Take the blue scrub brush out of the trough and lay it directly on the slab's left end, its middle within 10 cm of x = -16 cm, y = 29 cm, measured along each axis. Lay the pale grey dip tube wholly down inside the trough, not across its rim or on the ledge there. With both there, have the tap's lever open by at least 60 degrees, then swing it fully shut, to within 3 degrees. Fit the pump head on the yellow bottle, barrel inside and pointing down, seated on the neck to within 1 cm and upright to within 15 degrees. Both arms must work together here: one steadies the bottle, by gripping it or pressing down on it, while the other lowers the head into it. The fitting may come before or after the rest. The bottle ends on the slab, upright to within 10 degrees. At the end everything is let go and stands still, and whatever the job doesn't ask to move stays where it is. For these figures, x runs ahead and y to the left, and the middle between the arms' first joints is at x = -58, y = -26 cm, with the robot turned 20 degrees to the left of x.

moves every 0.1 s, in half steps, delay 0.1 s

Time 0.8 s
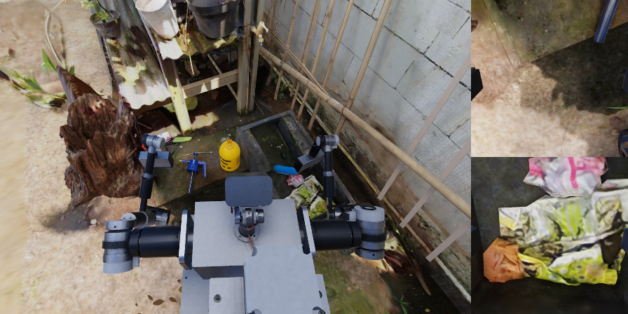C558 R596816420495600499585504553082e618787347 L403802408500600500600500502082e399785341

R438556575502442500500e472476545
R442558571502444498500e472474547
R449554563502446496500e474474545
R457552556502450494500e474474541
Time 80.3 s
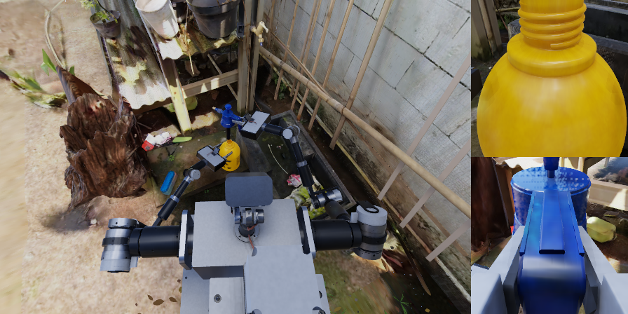C558 R501749459418527550552501585021e601780359 L489814458565525572574499433082e408795320

R502506500 L500506498
R502506502 L498504500
R502506502 L498504500
hold
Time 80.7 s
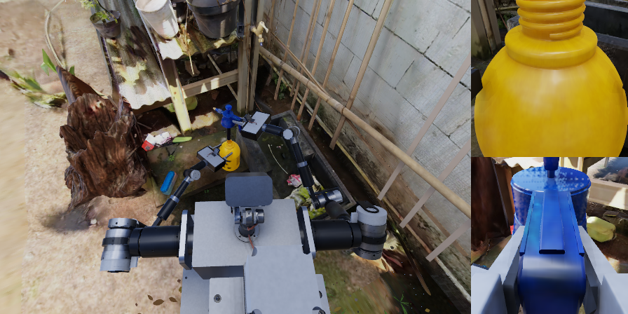C558 R501750459418526550552500585021e601781359 L489816458565526572574499433082e408795320

R502504500 L500504498
R502506500 L500504498
R502506500 L500504500
R500504500 L500504500
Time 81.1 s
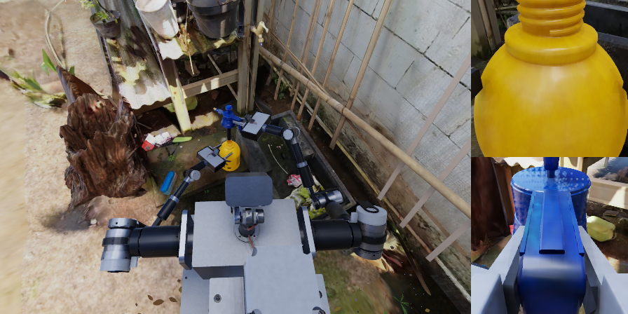C558 R501751459418526550552500585021e601781359 L489816458565525572574500433082e407795320

R500504500
R502504500 L498504500
R502504500 L498506500
R502506500 L500504498
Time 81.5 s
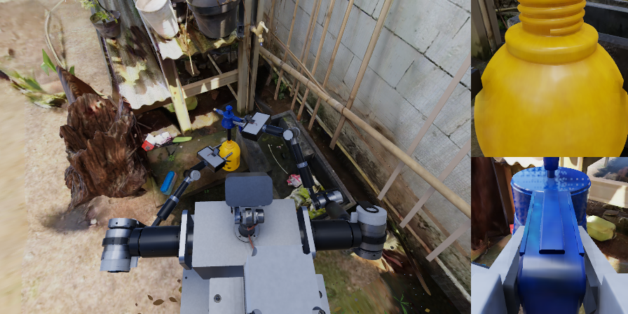C558 R501751459418526550552500585021e602781358 L489816458565525572574500433082e407795320

R502504500 L500504498
hold
hold
hold
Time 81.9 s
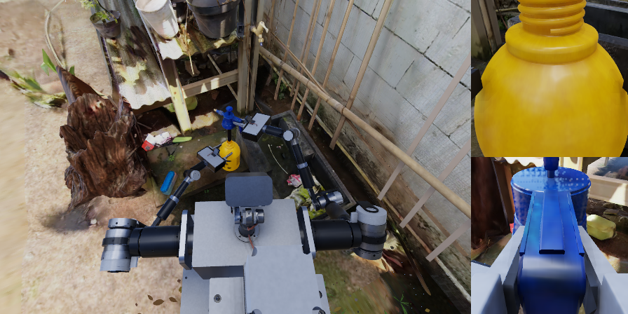C558 R502753459418527550552501585021e602782358 L489816458565524572574500433082e407795320

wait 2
R500502498
R498504498
R500504498
R500506498
R500506498
R500506500
R500504500
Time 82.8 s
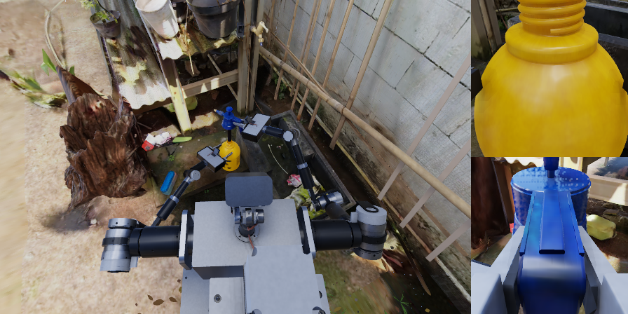C558 R502753459418526550552501585021e602782357 L489816458565524572574500433082e407795320

R500504500
R500506500
R500504498
R500504498
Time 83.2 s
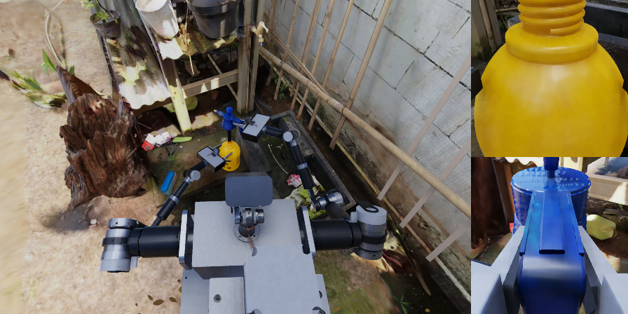C558 R502754459418526550552500585021e602782357 L489816458565524572574500433082e407795320

R500504500
R500506500
R500506500
R500506500
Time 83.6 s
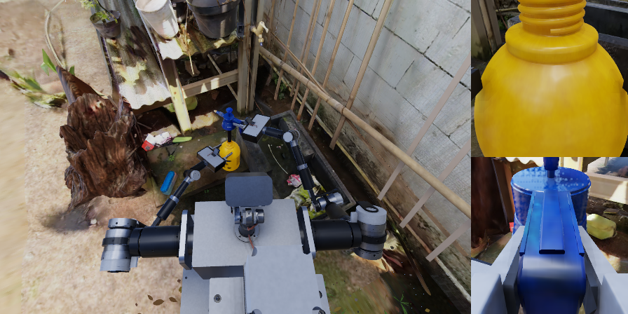C558 R502755459418526551552500585021e602783356 L489816458565524572574500433082e407795320

R500504498
R498504498
R498506500
R500506500
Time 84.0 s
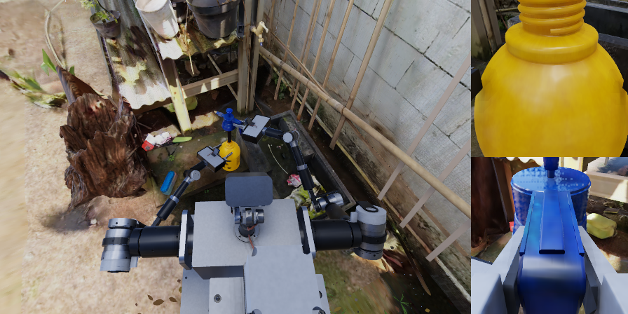C558 R502756459418526551553500585021e602783356 L489816458565524572574500433082e407795320

R500506500
R500506500
R500504500
hold
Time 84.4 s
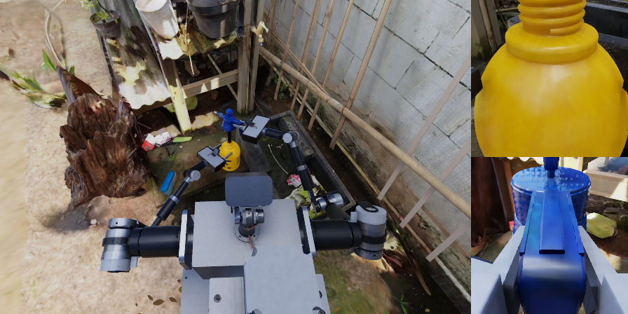C558 R502757459418526550552501585021e602783355 L489816458565524572574500433082e407795320

hold
hold
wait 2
R500512498
R498524498
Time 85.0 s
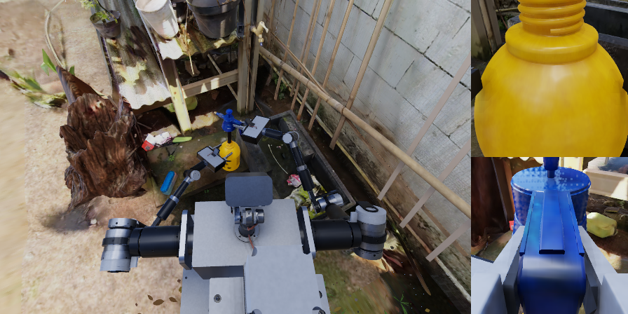C558 R502757459418526551552500585021e602784355 L489816458565524572574500433082e407795320

R498522498 L498502500
R498522498
R498526498 L498504498
R500530498 L500504500
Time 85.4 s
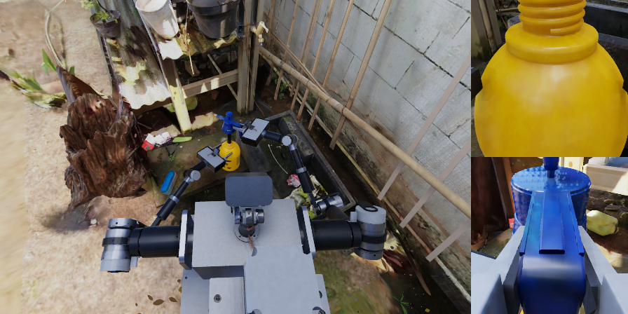C558 R501762458418526551553501585021e602785353 L489816458565524572574500433082e407795321

R500520498 L500504500
R498520498
R498524498 L500504498
R498528498 L498504498
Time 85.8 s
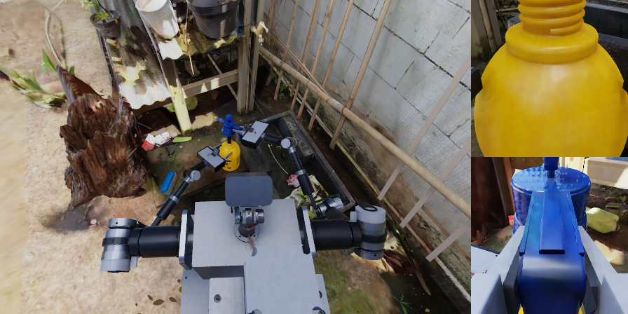C558 R501767458418526551553500585021e603786351 L489816458565524572574500433082e406795321

R500520498 L498504498
R500520498 L498504500
R498524500 L500504500
R498530500 L500504498
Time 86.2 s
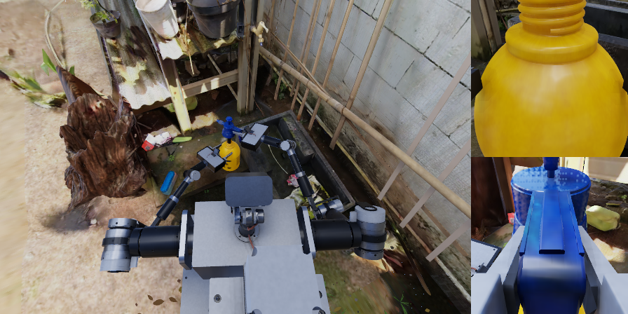C558 R501771458418526551553501585021e603787349 L489816458565524572574500433082e406795321

R500520498 L498504498
R500520498 L498504500
R500524498 L500504500
R498530498
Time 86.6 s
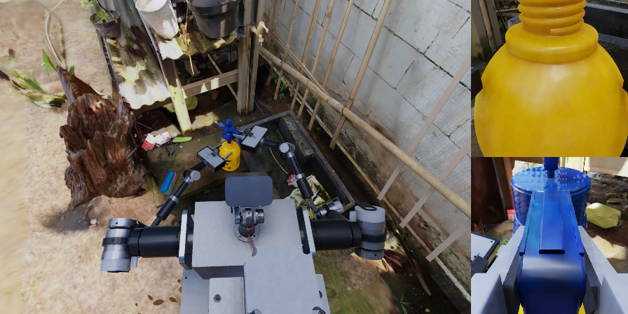C558 R501776458418526551553500585021e603788347 L489816458565524572574500433082e406795321

R500520500
R500520498 L500504498
R500524498 L498504498
R498528498
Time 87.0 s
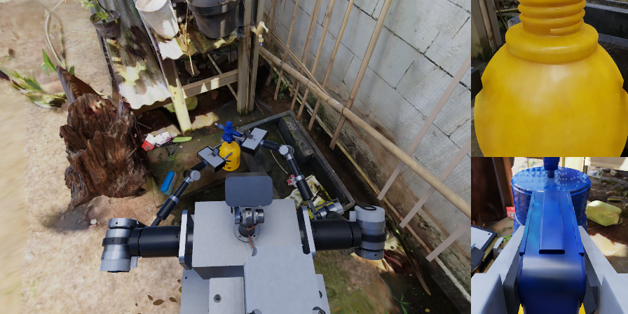C558 R501781458418526551553500585021e603789345 L489816458565524572574500433082e406795321

R498520498 L500504498
R500520498
R500526500
R498528498
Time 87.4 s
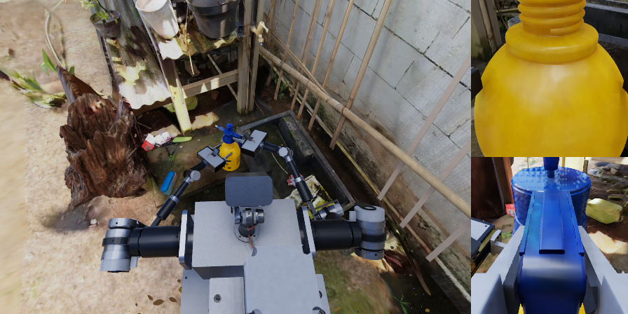C558 R501785458418526551553500585021e603790344 L489816458565524572575500433082e406795321

R498518498 L498504498
R498518498
R500520498 L500504500
R500522498
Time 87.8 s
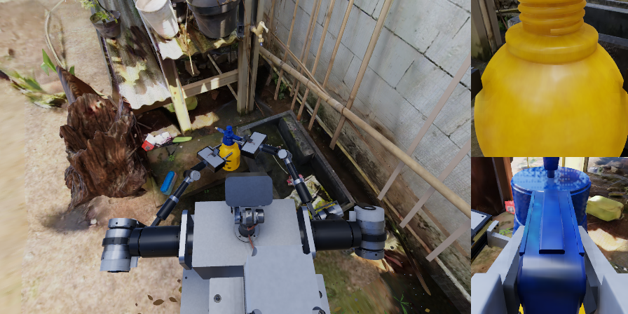C558 R501790458418526551553500585021e603791342 L489816458565524572574500433082e406795321

R500520500
R498514500 L498504498
R498512498 L500504498
R498514498
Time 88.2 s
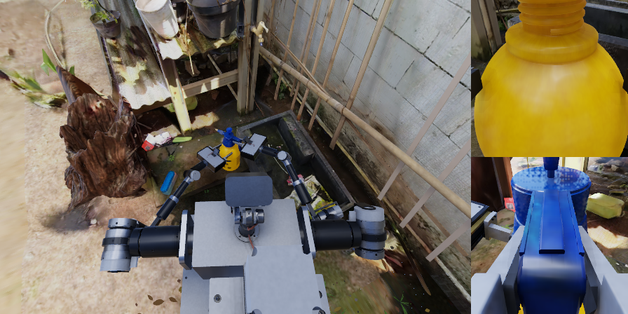C558 R501793458418526551553500585021e603791341 L489816458565524572574500433082e406795321

R500514498
R500512498
R498512500 L498504498
R498512500
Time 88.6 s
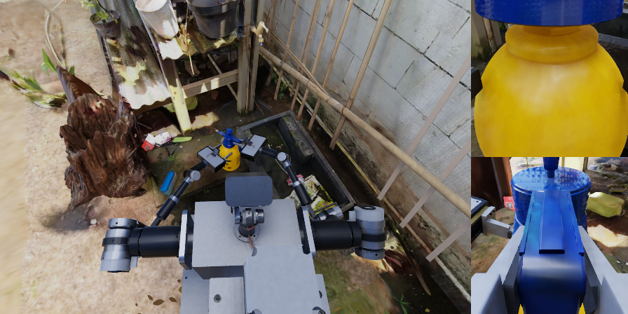C558 R501796458418526551553500585021e602791341 L489816458565524572574500433082e406795321

R498510498
R500508498
R500504500
R498504500
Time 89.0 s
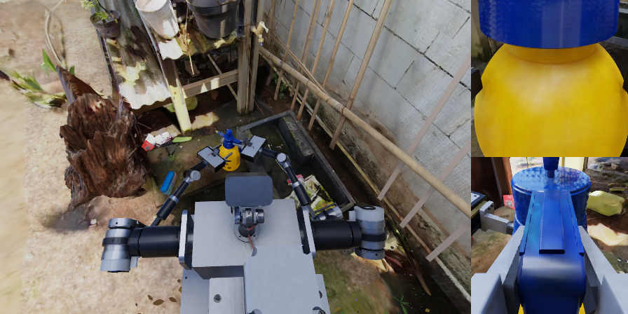C558 R501798458418526551553500585021e602792340 L489816458565524572574500433082e406795321

R498506498
R498506498
R500506500
R500506500
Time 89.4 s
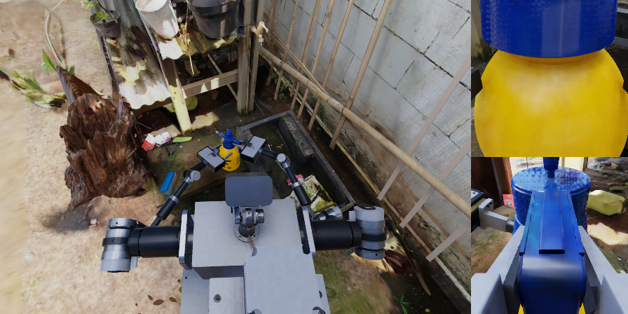C558 R501799458418526551553500585021e602792340 L489816458565524572574500433082e406795321

R498504498
R498504498
R500506498 L500504498
R500506500
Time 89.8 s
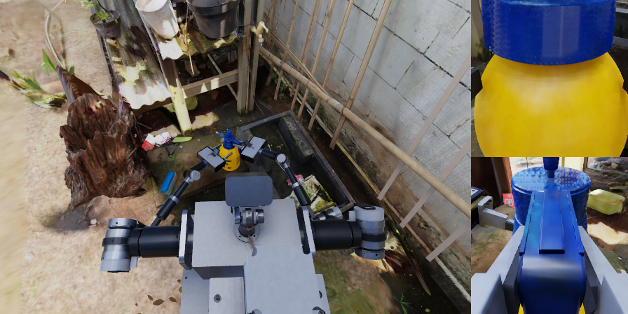C558 R501799458418526551553500585021e602792340 L489816458565524572574500433082e406795321

R498506500 L500504498
R498506498
R498504498 L500504498
R498504498
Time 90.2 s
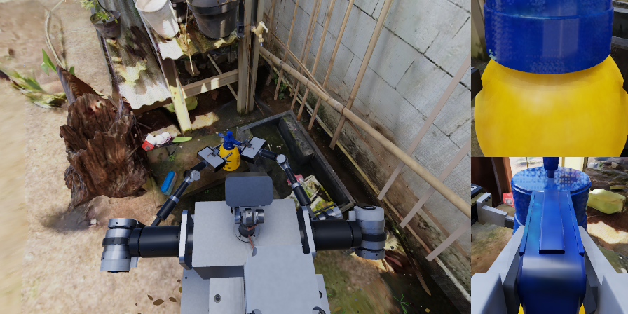C558 R501801458418526551553500585021e602792340 L489816458565524572574500433082e406795321

hold
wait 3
L498504500
hold
hold
